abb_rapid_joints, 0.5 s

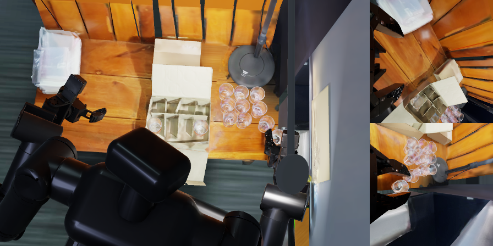R joints 20 -21 -7 -128 -13 56 14, 408 -277 118, 69 20 -70, 28 -96 0, 19. L joints 39 19 24 -151 5 72 -32, 271 327 161, 55 -16 -82, -28 -96 0, 82. Camera 14 -108 1620, 20 8 -98, 39 -92 0
T_ROB_R: MoveAbsJ [19.7,-21.5,-6.7,-127.8,-13.5,56.2,13.8], vmax, fine, tool0;
T_ROB_R: g_MoveTo 19.4;
T_ROB_L: MoveAbsJ [38.9,19.0,24.5,-150.9,5.2,71.6,-32.1], vmax, fine, tool0;
T_ROB_L: g_MoveTo 82.4;

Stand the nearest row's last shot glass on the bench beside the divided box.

T_ROB_R: MoveAbsJ [20.3,-21.0,-5.9,-126.8,-12.9,54.8,13.5], vmax, fine, tool0;
T_ROB_R: g_MoveTo 18.2;
